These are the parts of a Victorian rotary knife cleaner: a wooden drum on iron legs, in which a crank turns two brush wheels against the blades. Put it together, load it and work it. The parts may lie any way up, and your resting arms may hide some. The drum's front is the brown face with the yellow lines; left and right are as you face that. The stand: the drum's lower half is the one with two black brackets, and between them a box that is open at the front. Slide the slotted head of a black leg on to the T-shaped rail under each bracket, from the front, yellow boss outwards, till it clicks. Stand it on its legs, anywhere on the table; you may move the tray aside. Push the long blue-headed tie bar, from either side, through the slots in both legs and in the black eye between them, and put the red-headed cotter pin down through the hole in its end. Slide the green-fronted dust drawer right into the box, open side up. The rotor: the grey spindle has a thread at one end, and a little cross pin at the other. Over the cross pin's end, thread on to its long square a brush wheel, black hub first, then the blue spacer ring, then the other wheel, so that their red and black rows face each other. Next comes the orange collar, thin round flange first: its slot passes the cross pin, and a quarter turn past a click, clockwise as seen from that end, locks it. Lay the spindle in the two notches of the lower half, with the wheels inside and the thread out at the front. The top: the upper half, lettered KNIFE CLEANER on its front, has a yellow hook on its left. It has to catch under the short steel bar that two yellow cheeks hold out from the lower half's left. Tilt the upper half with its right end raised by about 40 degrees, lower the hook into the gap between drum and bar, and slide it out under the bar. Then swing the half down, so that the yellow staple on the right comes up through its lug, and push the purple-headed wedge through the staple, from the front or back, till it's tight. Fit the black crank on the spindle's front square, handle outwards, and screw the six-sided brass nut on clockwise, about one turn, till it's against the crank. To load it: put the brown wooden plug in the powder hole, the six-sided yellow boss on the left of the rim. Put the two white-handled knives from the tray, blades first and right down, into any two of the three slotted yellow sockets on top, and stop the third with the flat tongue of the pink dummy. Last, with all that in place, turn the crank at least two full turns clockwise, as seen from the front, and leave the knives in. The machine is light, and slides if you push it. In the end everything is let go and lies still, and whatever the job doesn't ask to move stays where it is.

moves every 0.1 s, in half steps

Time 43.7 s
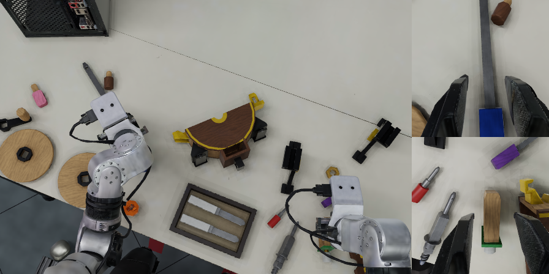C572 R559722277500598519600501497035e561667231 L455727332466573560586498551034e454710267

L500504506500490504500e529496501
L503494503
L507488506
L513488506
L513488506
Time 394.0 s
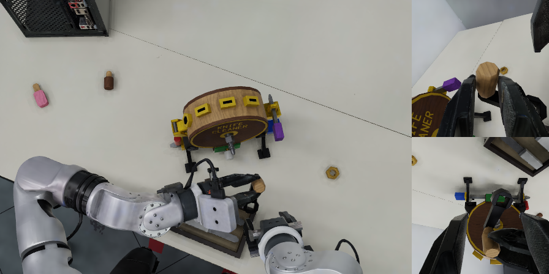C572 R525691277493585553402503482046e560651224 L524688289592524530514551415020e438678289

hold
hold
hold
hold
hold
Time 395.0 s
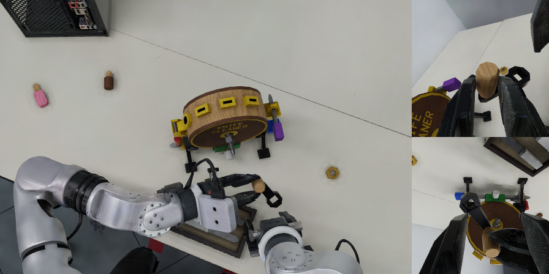C572 R525691277493585553402503482046e560651224 L524688289592524530514551415020e438678289

hold
hold
hold
hold
hold
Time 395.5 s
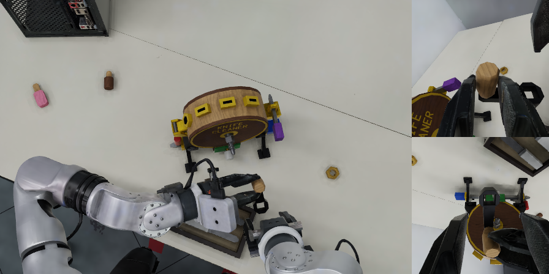C572 R525691277493585553402503482046e560651224 L524688289592524530514551415020e438678289

hold
hold
hold
hold
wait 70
R496508506503508503517
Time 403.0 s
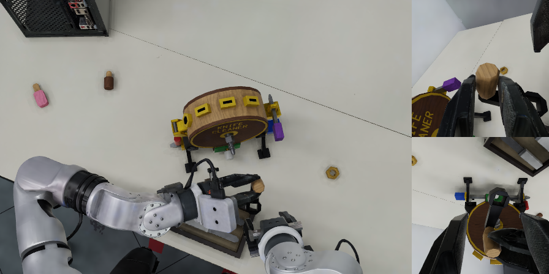C572 R525692277493585553402502483050e560652225 L524688289592524530514551415020e438678289

R492516512507518506517
R490520513509520505520
R491516515510518503513
R495516515507510501506
R498518516504506500500
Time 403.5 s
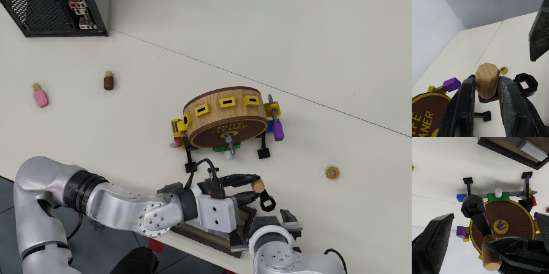C572 R523696279496582556400499494074e560654226 L524688289592524530514551415020e438678289

R502516514
R501514513
R503510512
R504508509
R502508510
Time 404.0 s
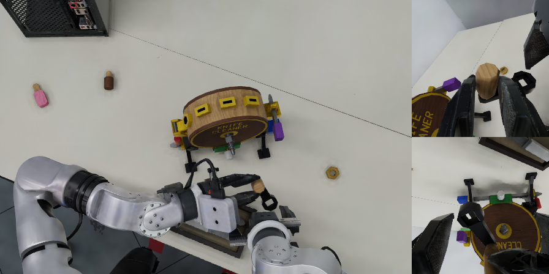C572 R523699281496582557400499495074e560656229 L524688289592524530514551415020e438678289

R501508508
R502508510502500499496
R501508508
R501506508502500499489
R501506508502498499491
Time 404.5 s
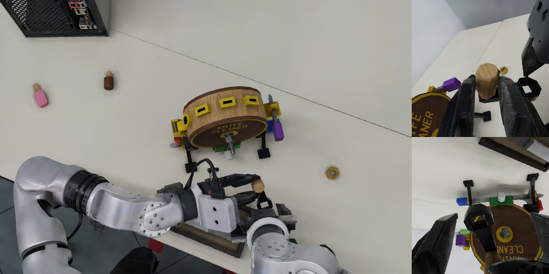C572 R523701283496582557400499495065e560657230 L524688289592524530514551415020e438678289

R502504506502498499485
R501502504501498497489
R501500502501500497494
hold
hold
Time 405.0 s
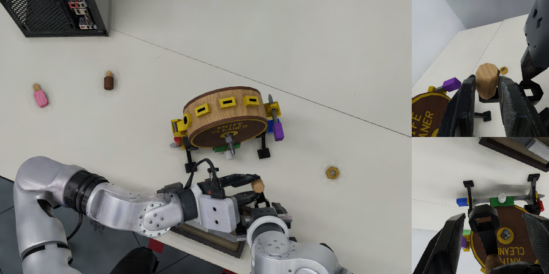C572 R523702283496582557400499495052e560657230 L524688289592524530514551415020e438678289

hold
R498498501502498499490
R500498500502498499490
R500498500502498499494
hold
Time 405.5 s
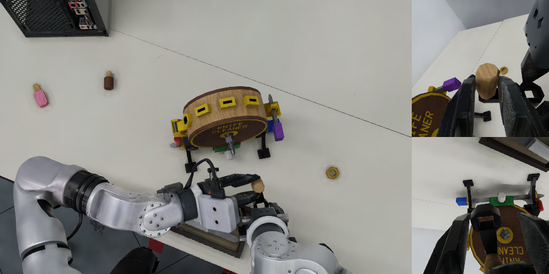C572 R523701283496582557400499494042e560657230 L524688289592524530514551415020e438678289

hold
hold
R500498500500500500490
R500498500500500500490
R500498500500500500494
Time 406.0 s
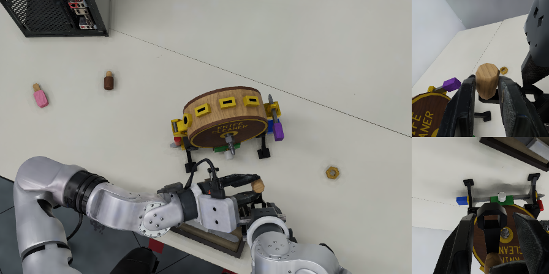C572 R523701283496582557400500494033e560657230 L524688289592524530514551415020e438678289

hold
hold
hold
R500500500500502500468
R500500500500502500468
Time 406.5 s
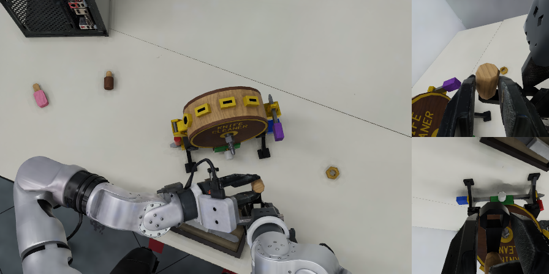C572 R523701283497582558400500494026e560657230 L524688289592524530514551415020e438678289

R500500500500500500475
R500500500498500501475
R498500501498500501475
hold
hold
hold
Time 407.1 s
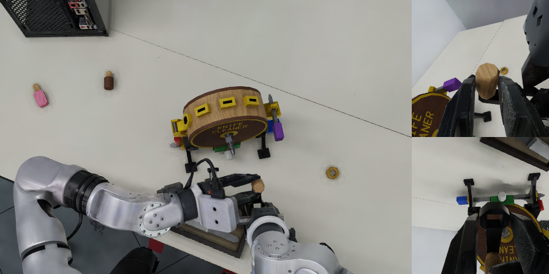C572 R523701283497582557400500494026e560657230 L524688289592524530515551415020e438678289

hold
L500500500500500500514
L500500500500500500511
L485496495500500500508
L473494492
L462492487
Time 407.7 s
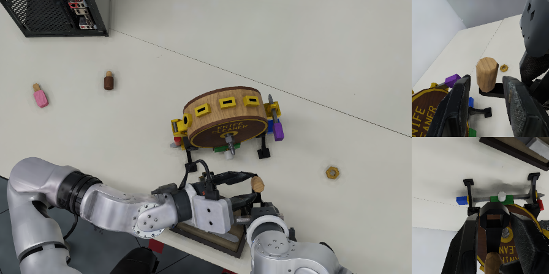C572 R523701283496582557400500494026e560657230 L521688288592525531514551415030e435677288

L464490484
L463488483
L463490483
L476494488
L492498490
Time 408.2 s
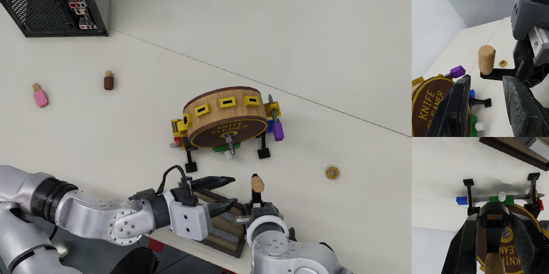C572 R523701283496582557400500494026e560657230 L513685286592524531515552416030e427674285

L500500494
hold
hold
hold
hold
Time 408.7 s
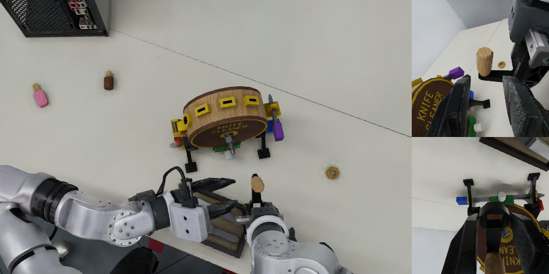C572 R523701283496582557400500494026e560658230 L514685285592524530514551415030e427673284

R497502508514506518490 L485482547487494512513
R491504516525514535490 L470462592477488522513
R492500527538518545490 L448464622465484525520
R487490533545518547490 L434484619454486521514
R487486533545518547490 L410498609450486514520
